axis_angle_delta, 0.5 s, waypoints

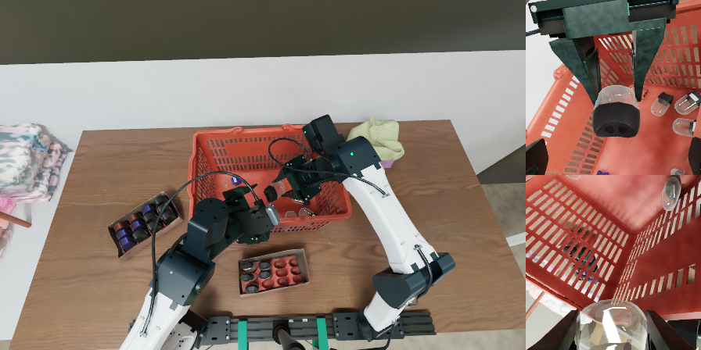R 332 -1 293, 6 60 -80, -80 -45 -40, 40. L 273 54 333, 65 -62 -43, -75 -42 -52, 87. Camera 46 59 916, 46 -2 -89, -3 -100 0

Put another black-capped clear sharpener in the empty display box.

right position: -0.7 0.3 1.0; rotation: 0.74 -0.46 0.50 2.1; gripper: 3.5
left position: 0.0 0.0 0.0; gripper: 8.8
